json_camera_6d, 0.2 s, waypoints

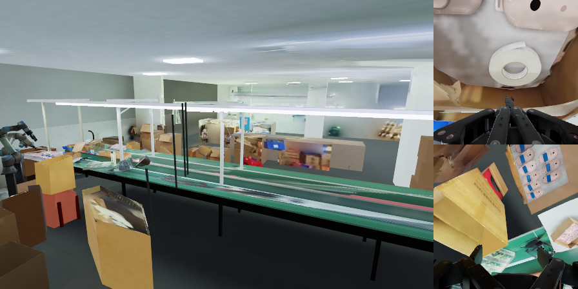R -2603 -53 3424, 43 81 40, -51 -15 85, 88. L -3605 71 4711, 29 55 79, -92 -8 39, 0. Camera 1074, 0 -98 -20
{"right": {"position": [-2.603, -0.053, 3.424], "rotation": [-0.746, 0.566, -0.352, -0.512, -0.148, 0.846], "gripper": 0.088}, "left": {"position": [-3.605, 0.071, 4.711], "rotation": [-0.280, 0.834, -0.476, -0.915, -0.082, 0.395], "gripper": 0.000}}

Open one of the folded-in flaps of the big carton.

{"right": {"position": [-2.603, -0.053, 3.424], "rotation": [-0.746, 0.566, -0.352, -0.512, -0.148, 0.846], "gripper": 0.088}, "left": {"position": [-3.588, 0.103, 4.741], "rotation": [-0.304, 0.832, -0.464, -0.899, -0.090, 0.428], "gripper": 0.000}}
